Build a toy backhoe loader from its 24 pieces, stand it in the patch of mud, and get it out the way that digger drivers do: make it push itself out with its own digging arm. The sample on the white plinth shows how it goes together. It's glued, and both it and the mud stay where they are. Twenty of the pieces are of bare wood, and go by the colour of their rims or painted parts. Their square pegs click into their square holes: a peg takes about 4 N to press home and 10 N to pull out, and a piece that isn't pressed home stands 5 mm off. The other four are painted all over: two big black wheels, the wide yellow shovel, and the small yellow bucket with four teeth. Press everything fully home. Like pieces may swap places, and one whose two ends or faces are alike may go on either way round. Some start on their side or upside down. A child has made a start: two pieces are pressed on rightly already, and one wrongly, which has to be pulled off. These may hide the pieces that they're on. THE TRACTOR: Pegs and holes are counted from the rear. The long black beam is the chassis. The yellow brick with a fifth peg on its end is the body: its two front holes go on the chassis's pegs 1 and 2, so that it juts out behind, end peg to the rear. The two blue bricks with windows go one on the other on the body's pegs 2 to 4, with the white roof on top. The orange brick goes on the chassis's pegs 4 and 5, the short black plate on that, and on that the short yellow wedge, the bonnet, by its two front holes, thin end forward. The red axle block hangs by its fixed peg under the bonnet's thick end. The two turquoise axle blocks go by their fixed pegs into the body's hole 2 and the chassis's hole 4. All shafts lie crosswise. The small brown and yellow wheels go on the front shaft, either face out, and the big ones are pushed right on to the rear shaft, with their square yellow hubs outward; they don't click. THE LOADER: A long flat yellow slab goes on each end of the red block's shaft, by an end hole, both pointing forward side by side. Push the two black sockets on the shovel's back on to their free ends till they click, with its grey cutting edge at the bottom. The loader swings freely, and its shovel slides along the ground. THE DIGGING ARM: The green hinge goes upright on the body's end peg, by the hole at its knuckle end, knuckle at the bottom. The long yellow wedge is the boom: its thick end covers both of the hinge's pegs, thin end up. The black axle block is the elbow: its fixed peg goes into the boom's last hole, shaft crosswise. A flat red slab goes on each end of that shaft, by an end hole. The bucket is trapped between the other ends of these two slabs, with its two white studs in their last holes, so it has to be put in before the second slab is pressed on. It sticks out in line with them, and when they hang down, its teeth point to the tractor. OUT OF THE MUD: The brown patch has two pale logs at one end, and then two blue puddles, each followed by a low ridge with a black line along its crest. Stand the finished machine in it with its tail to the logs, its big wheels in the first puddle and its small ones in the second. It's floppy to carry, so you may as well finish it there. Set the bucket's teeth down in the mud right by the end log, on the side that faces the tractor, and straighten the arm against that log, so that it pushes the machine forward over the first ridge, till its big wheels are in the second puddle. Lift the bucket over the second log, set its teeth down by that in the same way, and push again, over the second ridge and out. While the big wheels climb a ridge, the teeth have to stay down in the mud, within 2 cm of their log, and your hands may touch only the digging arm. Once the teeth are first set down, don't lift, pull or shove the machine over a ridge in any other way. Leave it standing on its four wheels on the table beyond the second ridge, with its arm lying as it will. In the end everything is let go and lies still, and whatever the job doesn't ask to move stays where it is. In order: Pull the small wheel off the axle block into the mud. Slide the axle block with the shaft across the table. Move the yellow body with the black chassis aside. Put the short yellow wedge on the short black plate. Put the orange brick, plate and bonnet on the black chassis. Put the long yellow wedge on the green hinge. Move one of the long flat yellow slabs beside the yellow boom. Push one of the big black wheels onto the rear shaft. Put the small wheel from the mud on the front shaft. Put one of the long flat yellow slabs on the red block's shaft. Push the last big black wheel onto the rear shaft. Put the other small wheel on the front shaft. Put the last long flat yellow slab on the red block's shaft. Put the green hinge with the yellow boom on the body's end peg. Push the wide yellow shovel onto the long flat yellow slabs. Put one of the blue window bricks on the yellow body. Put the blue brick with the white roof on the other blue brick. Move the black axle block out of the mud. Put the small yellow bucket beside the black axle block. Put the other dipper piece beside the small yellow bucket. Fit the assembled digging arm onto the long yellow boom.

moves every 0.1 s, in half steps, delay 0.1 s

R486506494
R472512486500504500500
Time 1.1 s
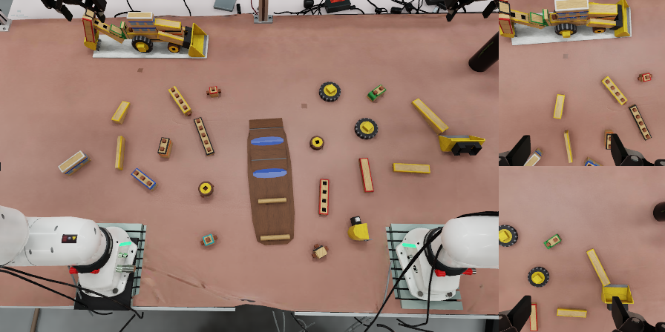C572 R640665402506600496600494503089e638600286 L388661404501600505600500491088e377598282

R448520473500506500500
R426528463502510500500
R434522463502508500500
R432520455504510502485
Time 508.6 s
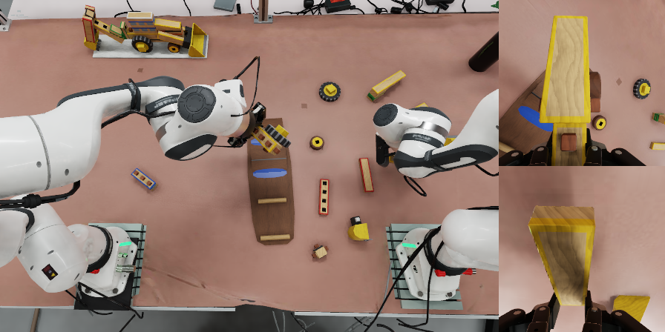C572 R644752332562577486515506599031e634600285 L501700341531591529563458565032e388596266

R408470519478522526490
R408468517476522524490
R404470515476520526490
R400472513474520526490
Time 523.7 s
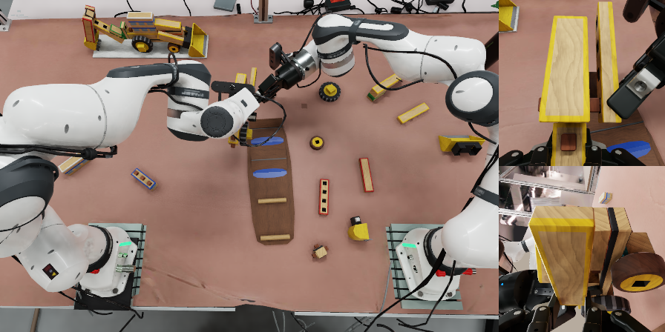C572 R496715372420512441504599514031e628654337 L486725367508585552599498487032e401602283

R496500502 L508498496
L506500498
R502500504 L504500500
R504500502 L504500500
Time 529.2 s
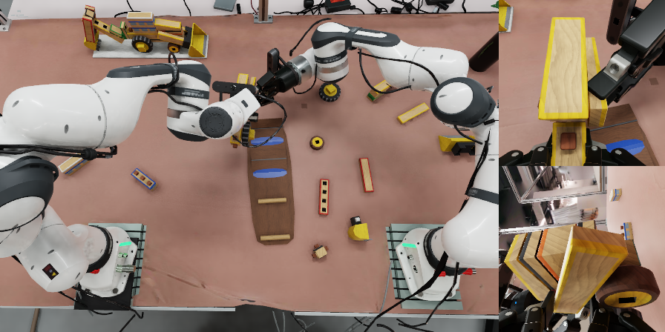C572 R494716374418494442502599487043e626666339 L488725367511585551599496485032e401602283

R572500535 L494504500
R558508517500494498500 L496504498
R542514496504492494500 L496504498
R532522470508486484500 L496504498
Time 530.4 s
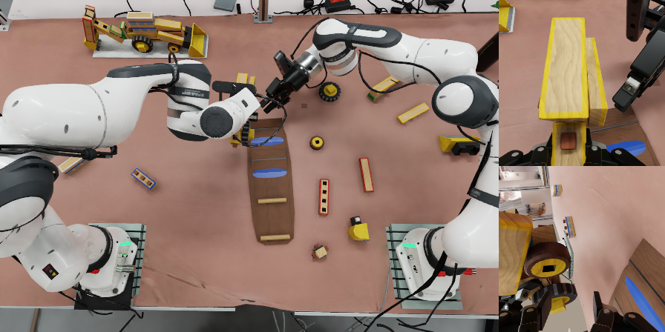C572 R507736376428532439536593507050e625657337 L487725367510585552599497486032e401602283

R606556485531484448500
R612548495531486448500
R616542501530486450500
R596524495522488462500
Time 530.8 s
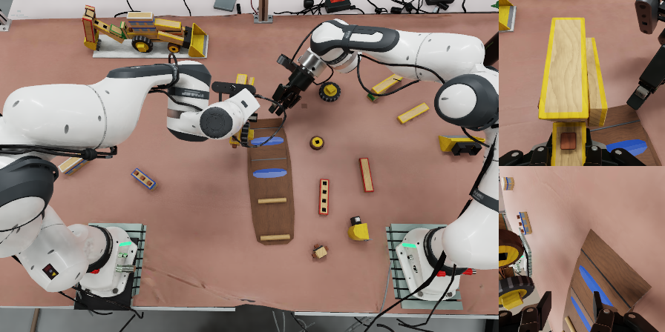C572 R518746378441557443556580523050e623649334 L487725367510585552599497486032e401602283

R598516501522490464500
R604514509524490462500
R598512505520492466500
R602504511522492464500
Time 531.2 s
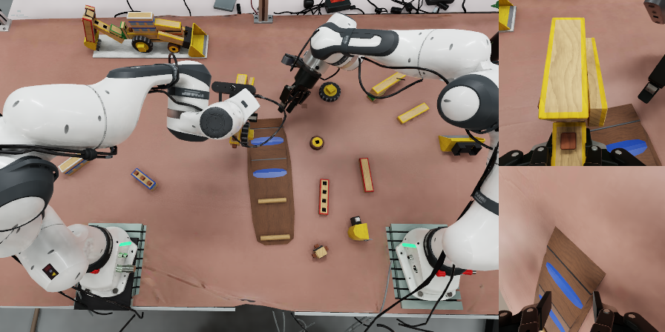C572 R527750383452573451566567534050e621643331 L487725367510585552599497486032e401602283

R608500517524492464500
R604498515522492466500
R608490519522492466500
R612488523524494464500
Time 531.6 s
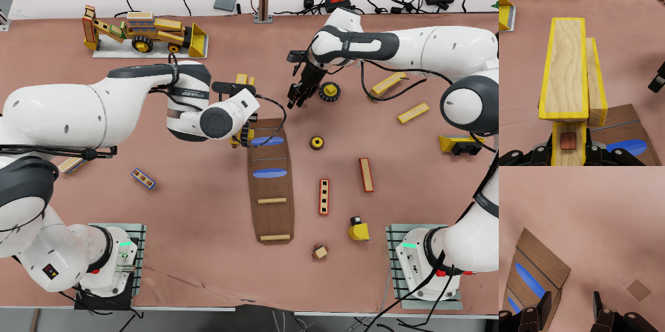C572 R537752389463584460574552543050e620638328 L487725367510585552599497486032e401602283

R610486521522494466500
R612480525524494468500
R614474527524494468500
R614472527524496468500
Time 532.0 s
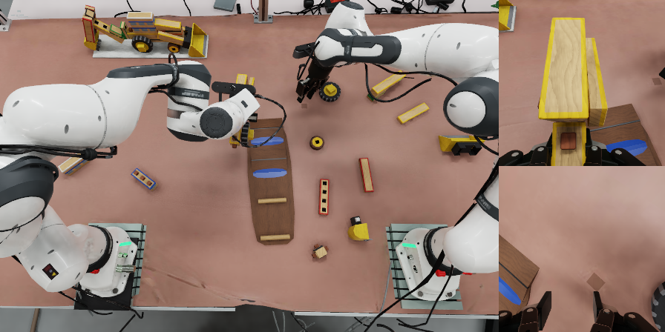C572 R546752396474592471578538550050e620634326 L487725367510585552599497486032e401602283

R616470527524498468500
R610470523522498470500
R604470517520498472500
R586476503512498478500
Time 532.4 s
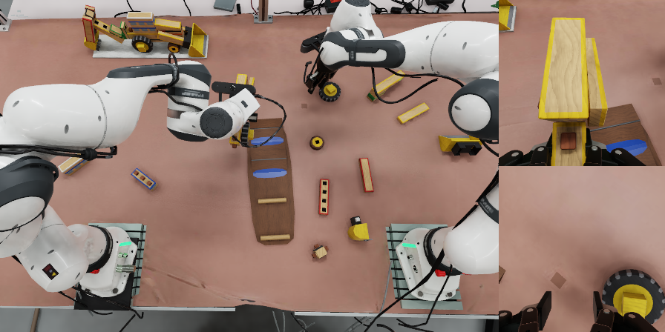C572 R556750405485598485581521555050e619629322 L487725367510585552599497486032e401602283

R578478497508498480500
R574480497508498482500
R572482497508500482500
R570482495506500484500
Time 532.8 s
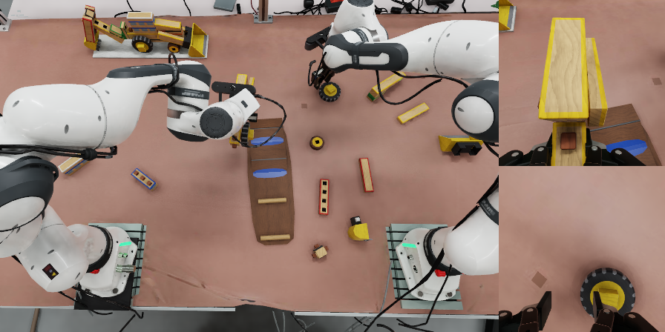C572 R563748410491599494581511557050e619626320 L487725367510585552599497486032e401602283

R562482487502500486500
R560482485502500486500
R560482485502500486500
R562484487502500486500
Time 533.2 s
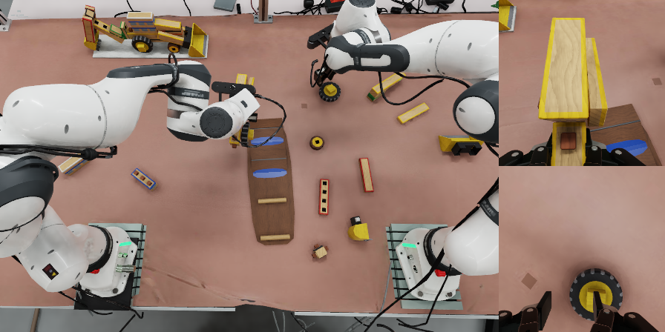C572 R565747412493600498581507558050e620626319 L487725367510585552599497486032e401602283

R560484485502500486500
R558484485500502486500
R558484483500502486500
R554484481500502488500
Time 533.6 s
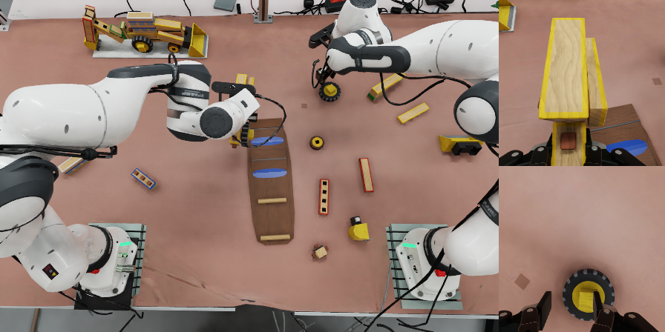C572 R567747413495600500581504558050e620625319 L487725367510585552599497486032e401602283

R552486479498500488500
R550486477498500488500
R548486476498500488500
R548486476498500490500
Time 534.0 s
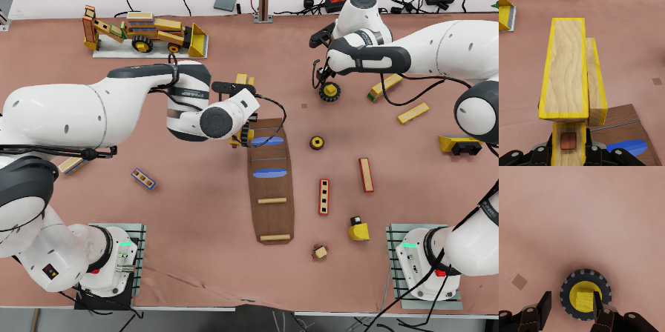C572 R568747414495600501581503558050e620625319 L487725367510585552599497486032e401602283

R548486476496502490500
R542486476496502492500
R530490480496502494500
R516494484
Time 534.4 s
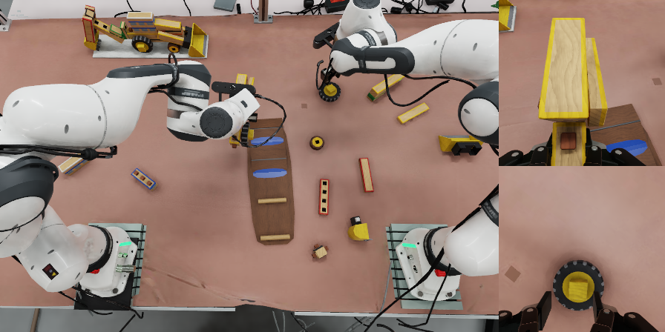C572 R572746413498600501582501558050e620623317 L487725367510585552599497486032e401602283

R504498492
hold
R496506504
R496506504
